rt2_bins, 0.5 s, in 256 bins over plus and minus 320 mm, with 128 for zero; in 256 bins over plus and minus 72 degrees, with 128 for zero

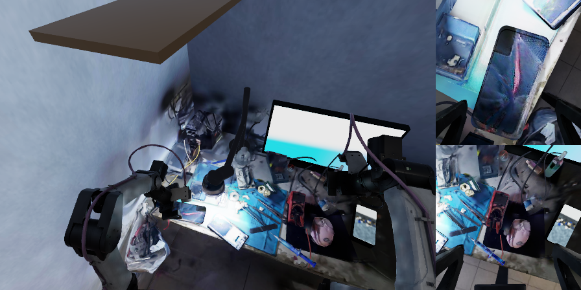R 272 -352 317, 47 0 -88, -1 -100 -1, 90. L 323 194 72, 6 -44 -90, -99 -15 0, 89. Camera -95 20 879, 69 2 -72, 2 -100 -1

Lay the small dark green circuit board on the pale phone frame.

0 128 128 128 128 128 128 0 130 136 126 129 129 194 14
